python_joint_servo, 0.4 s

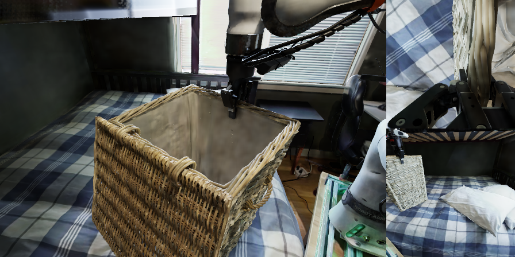R joints 2 -22 16 -124 5 103 22, 417 157 472, -1 0 -100, 12 99 0, 20. Camera 216 652 736, 50 -69 -53, -81 -59 1
arm.servo_j([0.034, -0.384, 0.280, -2.172, 0.089, 1.792, 0.385])
arm.gripper.move(0.020)

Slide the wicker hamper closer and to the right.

arm.servo_j([0.004, -0.509, 0.166, -2.238, 0.022, 1.735, 0.145])
arm.gripper.move(0.000)
